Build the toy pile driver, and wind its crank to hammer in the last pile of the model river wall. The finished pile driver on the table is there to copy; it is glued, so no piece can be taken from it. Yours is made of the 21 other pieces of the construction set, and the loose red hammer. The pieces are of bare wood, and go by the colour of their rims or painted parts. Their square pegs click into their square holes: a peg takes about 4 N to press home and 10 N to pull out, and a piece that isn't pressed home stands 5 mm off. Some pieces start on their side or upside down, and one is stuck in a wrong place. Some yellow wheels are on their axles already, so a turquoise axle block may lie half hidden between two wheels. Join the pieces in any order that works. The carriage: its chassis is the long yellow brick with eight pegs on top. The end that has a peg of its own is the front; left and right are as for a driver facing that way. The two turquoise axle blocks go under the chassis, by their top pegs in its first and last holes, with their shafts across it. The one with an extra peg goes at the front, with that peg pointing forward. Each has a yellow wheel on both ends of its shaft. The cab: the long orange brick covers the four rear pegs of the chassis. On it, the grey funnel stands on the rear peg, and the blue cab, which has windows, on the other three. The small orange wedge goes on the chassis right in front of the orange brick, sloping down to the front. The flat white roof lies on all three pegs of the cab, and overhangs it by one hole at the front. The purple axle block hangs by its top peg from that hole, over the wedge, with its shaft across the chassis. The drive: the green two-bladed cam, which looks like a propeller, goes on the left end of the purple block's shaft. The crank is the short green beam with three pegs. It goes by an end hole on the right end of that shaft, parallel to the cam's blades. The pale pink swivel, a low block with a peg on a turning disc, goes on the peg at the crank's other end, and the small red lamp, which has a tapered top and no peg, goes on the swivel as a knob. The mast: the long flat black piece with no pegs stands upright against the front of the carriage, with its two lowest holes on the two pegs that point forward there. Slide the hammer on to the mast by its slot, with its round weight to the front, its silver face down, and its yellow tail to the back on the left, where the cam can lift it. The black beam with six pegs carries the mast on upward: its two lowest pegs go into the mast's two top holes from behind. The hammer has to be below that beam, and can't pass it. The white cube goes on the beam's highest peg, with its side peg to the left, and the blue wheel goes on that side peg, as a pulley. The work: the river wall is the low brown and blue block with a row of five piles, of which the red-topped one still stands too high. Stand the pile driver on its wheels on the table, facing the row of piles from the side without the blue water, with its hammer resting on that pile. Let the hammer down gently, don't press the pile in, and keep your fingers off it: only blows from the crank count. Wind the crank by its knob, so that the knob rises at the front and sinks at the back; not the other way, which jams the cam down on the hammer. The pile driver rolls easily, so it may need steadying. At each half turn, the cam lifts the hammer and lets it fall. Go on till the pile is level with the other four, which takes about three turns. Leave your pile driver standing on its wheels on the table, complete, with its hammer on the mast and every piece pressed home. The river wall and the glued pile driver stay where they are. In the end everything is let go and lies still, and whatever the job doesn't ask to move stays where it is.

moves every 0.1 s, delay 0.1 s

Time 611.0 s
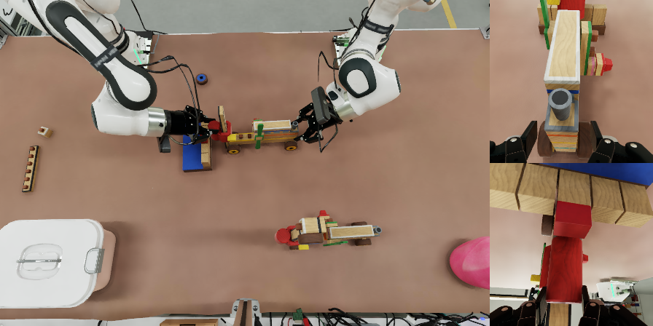C569 R466692361580556522472503596043e359575417 L535711363429570494492501600064e603569430

R508509499498497500490e503508489
R508508499498497499490
R508506498499497499490
R506504498
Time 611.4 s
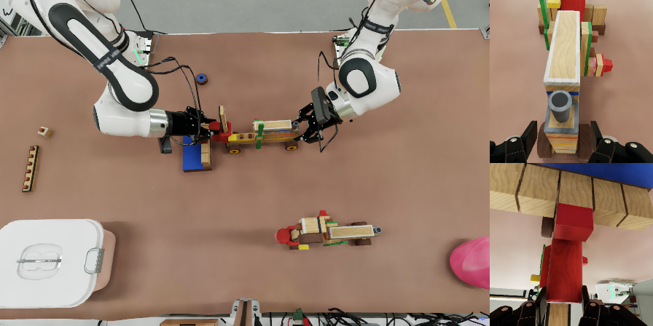C569 R467693361580556523470504595043e360577415 L535711363429570494492501600064e603569430

R503503498
R501501498
hold
R498499499
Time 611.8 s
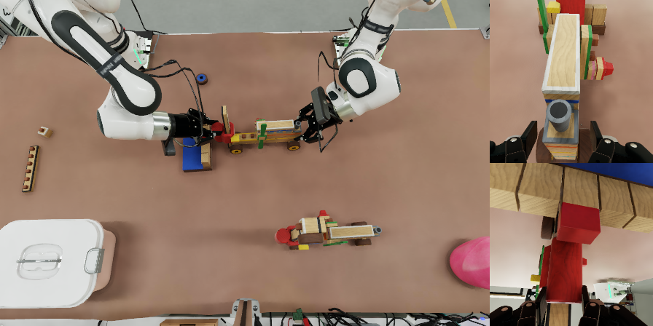C569 R469694361580555524469504595043e359578413 L535711363429570494492501600064e603569430

R498499499
R498499499
R498499499
R498499499
R498499499
R498499499
R498499499
R499499500
R499500500500500500490
R499500501500500500533
R500500501500500500533
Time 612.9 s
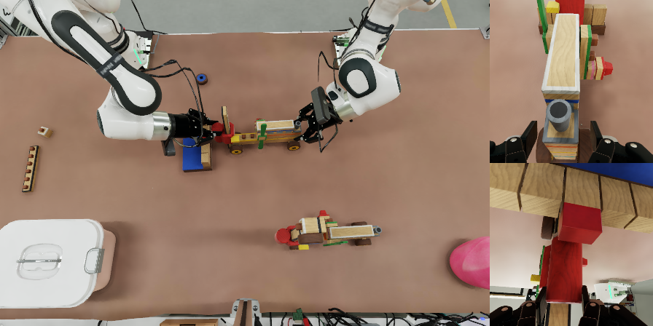C569 R469694361580555524469504595043e359578413 L535711363429570494492501600064e603569430

R500500501500500500533
R500500502501500499526
R500501505501499499513
R500501506
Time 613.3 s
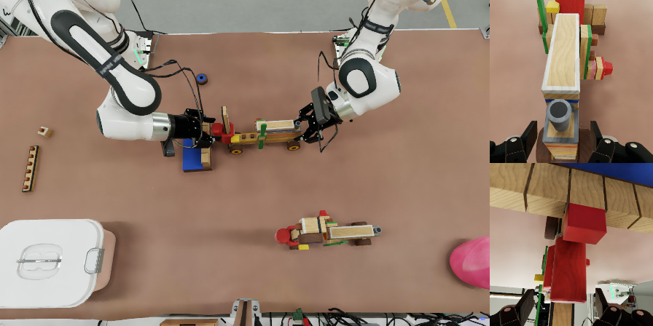C569 R468694359580556523470505595075e359578413 L535711363429570494492501600064e603569430

R500501506
R500501506
R500501506
R500500504
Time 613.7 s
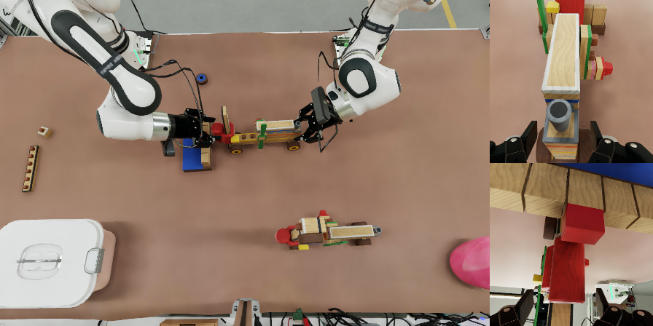C569 R468694360580556523469505595075e359578413 L535711363429570494492501600064e603569430

R500500502
hold
hold
hold
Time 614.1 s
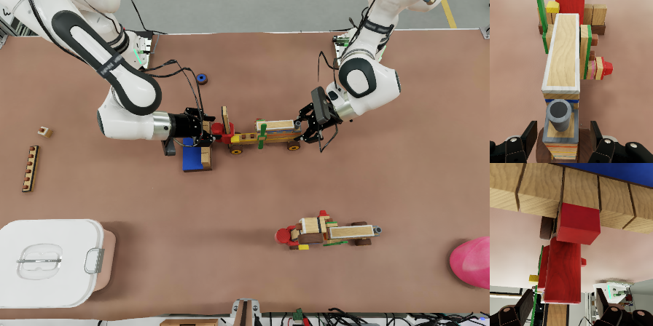C569 R468694361580555524468504595075e359578413 L535711363429570494493501600064e603569430

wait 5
R494495498 L503497501
R488490496 L506494501
R476484493500501502500 L509491501
R466480491500502504500 L512487501
R456481494500503508476 L514484501
R449486498500504511476 L515482501
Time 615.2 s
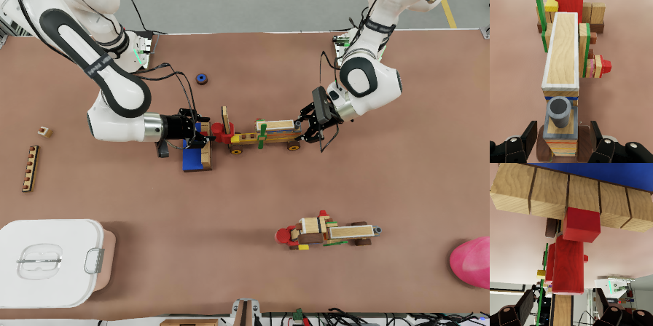C569 R463691358581553523470504595075e357576416 L536710364430571495493501600064e604569431

R452491503501504513477 L514483501
R450495506501503513492 L515482502
R449498507501503513500 L515482502
R446499507501503512500 L516481503
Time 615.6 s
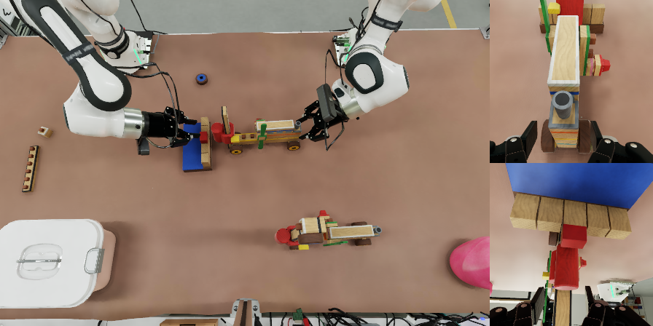C569 R450687357579559520474502597051e357571425 L540707363431572494493501600064e606567434

R457500506501503510500 L512483503
R457500506501503510500 L514480503
R455501507502503510500 L516478504
R450501507502503511500 L519475503
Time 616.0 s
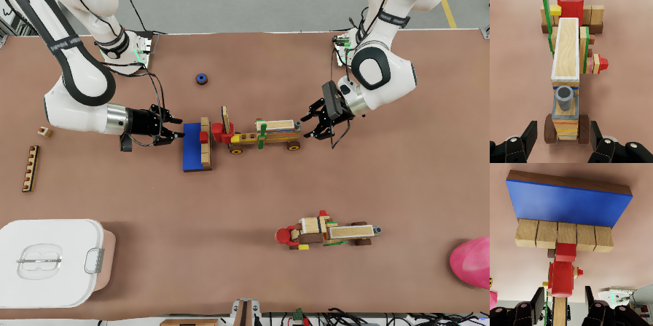C569 R438687357576563517477500597051e359567432 L543704363431572494493501600064e609565437

R459500506502502510500 L516477503
R457500507501502509500 L517476504
R456500507501503509500 L518475505
R450501508501503510500 L521473505
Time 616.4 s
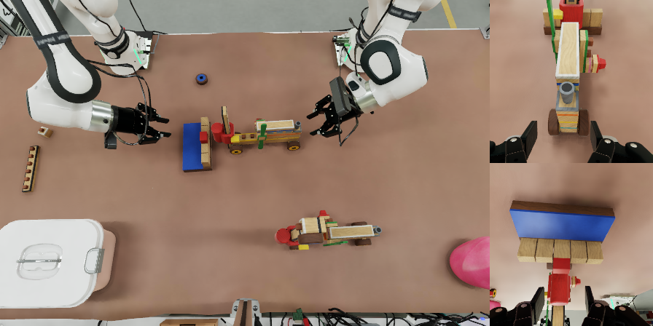C569 R425688358573567516481498598051e359565437 L548699364431572494493501600064e613564443

R459500507501502509500 L517477504
R457500508501502509500 L514478505500500501500
R456500508501502509500 L510481506500501500500
R450501509501502509500 L508481507500501498500
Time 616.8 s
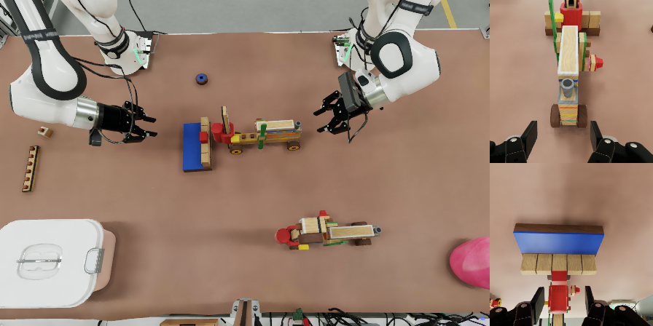C569 R413688359570570514484497599051e360564442 L553694364432573495494501600064e617562448

R459501507501502508500 L506484505
R458501508501502508500 L501486509499500498508
R456501508501501508500 L496488512499500496508
R451501509501502508500 L491489516499501494508
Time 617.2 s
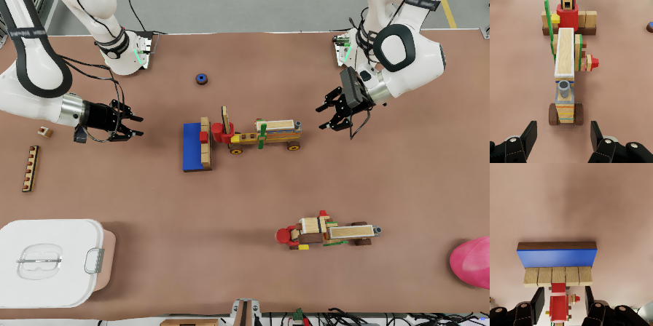C569 R401689360567573512487495599051e361563445 L553692366434575496495501600073e619562452

R460500508500501507500 L491490513498501495500
R458501508500501507500 L484491516498501495500
R456501509500501508500 L479493520498501494500
R450502509500501508500 L473495524498501493500
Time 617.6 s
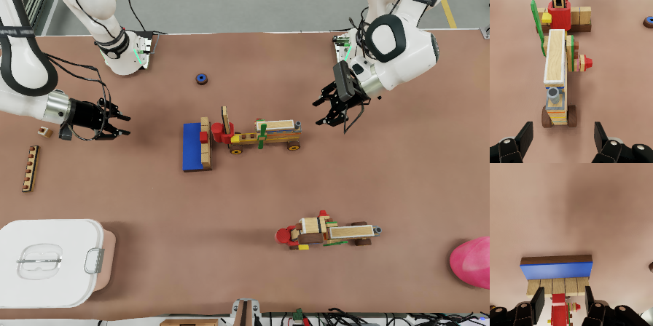C569 R391690361565575511491494599051e360563446 L550690370438578496497502600073e619561456

R460500508500501507500 L478495520498501495500
R459500509500501507500 L475496521498501495500
R457501509501501507500 L473497522498501494500
R452502510501501508500 L468498525498501493500
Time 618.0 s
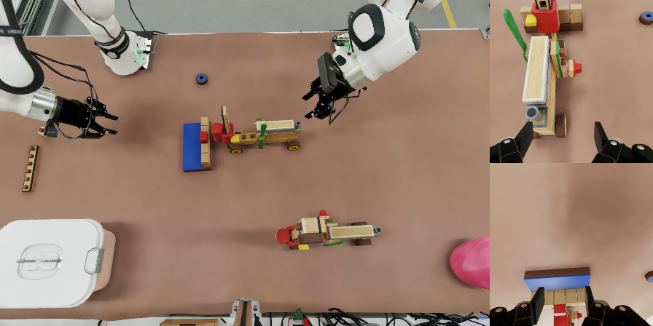C569 R378691363562578509494494600051e359563448 L540690377443582496499504600073e618561459

R460501509501501507500 L473497521499501495500
R459501509500501506500 L471498521499501495500
R457501509500501507500 L470500521499501495500
R451502510501501507500 L465501522499501495500
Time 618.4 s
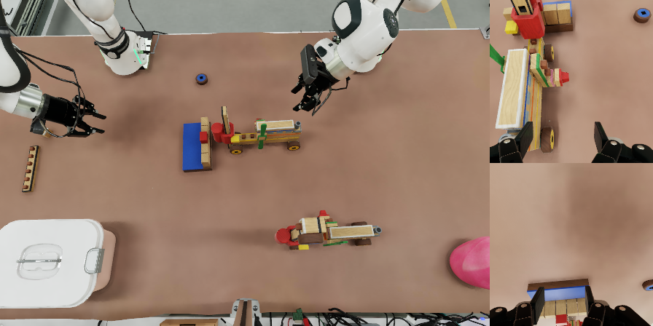C569 R367692364560580507497493600051e358562448 L532690383448585496501505600073e616561460

R459501509501500507500 L470502518499501496500
R459501508501501507500 L467503517499501496500
R457501508501501507500 L464506517500501495500
R452502508500501507500 L459508518500501494500
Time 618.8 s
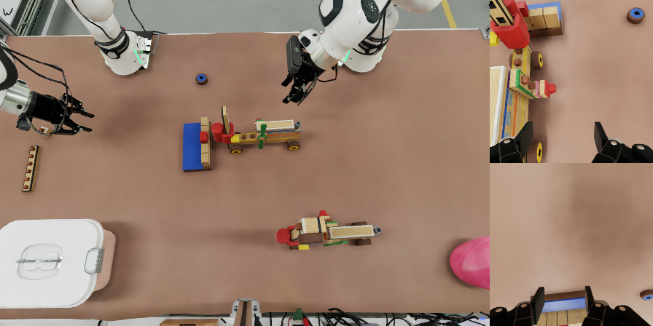C569 R356693366556582506500493600051e357562448 L524689391452588496503507600073e614561462

R459501505500501506500 L463509514501501496500
R457502504500501506500 L461510514501501496500
R455503504500501507500 L459512515501501496500
R450504503500501508500 L455512518501501495500
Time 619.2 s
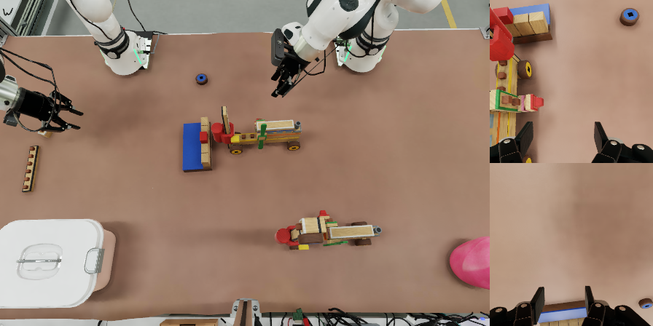C569 R344693369554584504504493600051e355562449 L515690397457590495505508600073e611562461

R458504501500501507500 L460511514502501497500
R456505500500501507500 L459511515502501497500
R453507500501502507500 L459511514502501496500
R447509501501502507500 L455512517502501496500
